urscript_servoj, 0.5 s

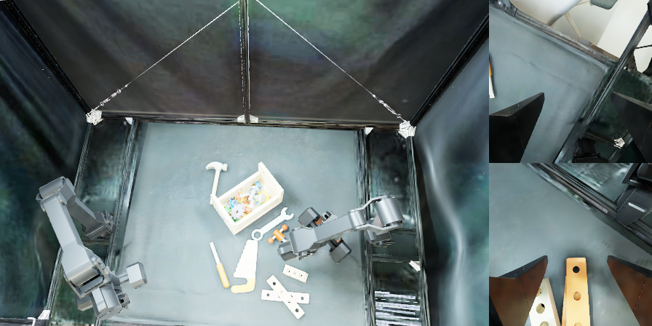R joints 9 100 55 -81 16 158, 8 -306 49, 41 -47 -78, -75 -66 0, 77. L joints -52 82 82 -82 0 9, -217 316 192, -12 -8 -99, -41 91 -2, 84. Camera -302 -70 1373, 38 4 -92, 4 -100 -3
servoj([0.1590, 1.7401, 0.9680, -1.4146, 0.2804, 2.7643]) # right
rq_move(28) # right
servoj([-0.8990, 1.4307, 1.4304, -1.4266, 0.0011, 0.1601]) # left
rq_move(5) # left

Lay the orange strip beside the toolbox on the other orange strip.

servoj([0.1680, 1.6571, 1.0172, -1.5143, 0.2885, 2.7798]) # right
rq_move(0) # right
rq_move(1) # left
